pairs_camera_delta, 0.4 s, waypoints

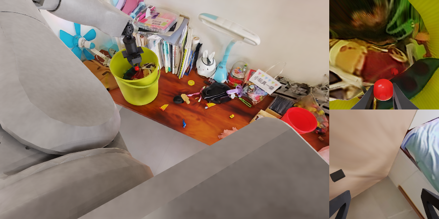R 648 562 784, 74 2 67, 48 68 -56, 89. L -153 -232 883, 10 67 74, -93 32 -16, 23. Base. Head 63 59. Camera 857, -1 -51 -86

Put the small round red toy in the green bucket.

R: position x=+0 y=+0 z=+0 rotation rx=+0.0 ry=+0.0 rz=+0.0 | L: position x=+0 y=+15 z=+24 rotation rx=-0.3 ry=-0.1 rz=+0.2 grip=-6
